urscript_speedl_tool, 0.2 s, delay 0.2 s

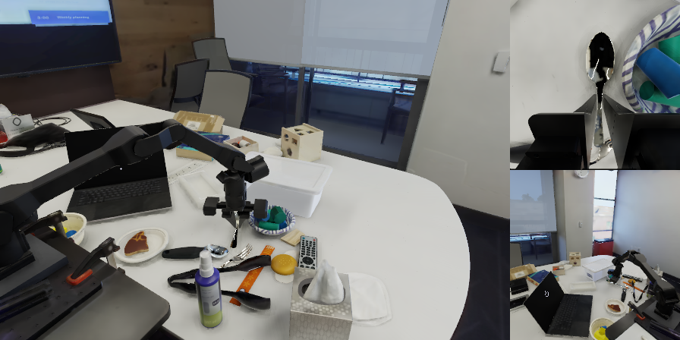R -54 584 773, 2 99 15, 100 0 -9, 7. Camera 616, 0 45 89, 100 0 0

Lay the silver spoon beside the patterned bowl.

speedl(in_tool([-0.007, -0.002, 0.033, 0.00, 0.00, 0.00]), a=5)
rq_move(253)
